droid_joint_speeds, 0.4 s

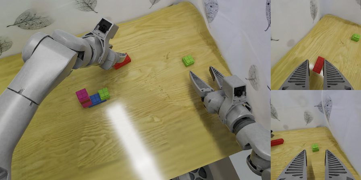R joints -102 1 0 -135 5 -42 -4, 502 -235 74, 87 -3 -49, -6 -100 -5, 62. L joints 10 31 67 -80 -50 57 -14, 658 9 77, 37 -40 -84, -78 -62 -4, 48. Camera 234 78 831, 34 -11 -93, -30 -95 0

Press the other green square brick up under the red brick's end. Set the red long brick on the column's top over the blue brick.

[0.26, -0.03, -0.06, 0.34, -0.07, 0.05, -0.04, 0.56, 0.61, -0.35, -0.83, -0.27, -0.56, 0.46, 1.59, 0.56]
